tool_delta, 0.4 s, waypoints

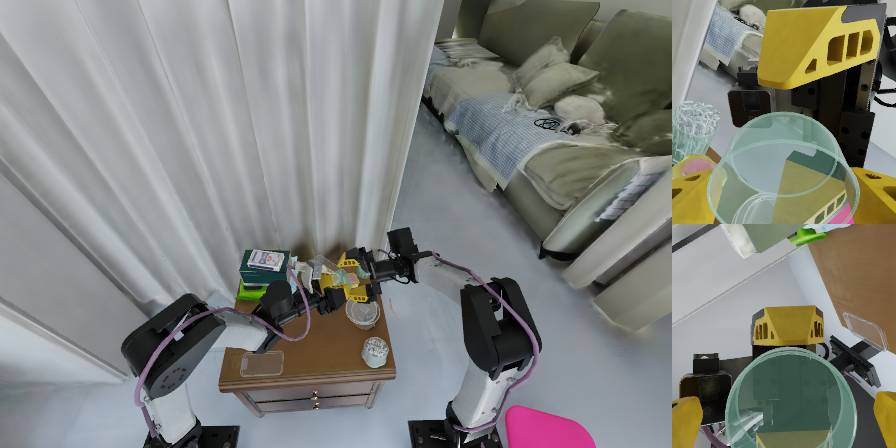R 37 650 427, -96 25 -9, 27 86 -43, 90. L 20 655 417, 85 2 52, 46 -50 -74, 64. Camera 822, 1 71 70, 100 -2 0

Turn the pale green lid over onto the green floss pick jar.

R501502500501500500461 L500500500500500500487
